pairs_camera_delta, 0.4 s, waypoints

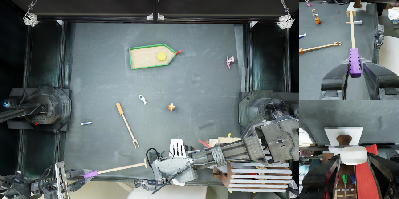R 162 214 713, 60 5 80, -2 -100 8, 42. L -230 289 728, 94 -16 30, 19 98 -6, 16. Camera 870, -2 -7 -100

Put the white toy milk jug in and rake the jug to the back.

R: position x=+16 y=+16 z=+4 rotation rx=+0.2 ry=+3.6 rz=-0.4 grip=-10 | L: position x=+0 y=+0 z=+0 rotation rx=+0.1 ry=-0.2 rz=+0.0 grip=-16
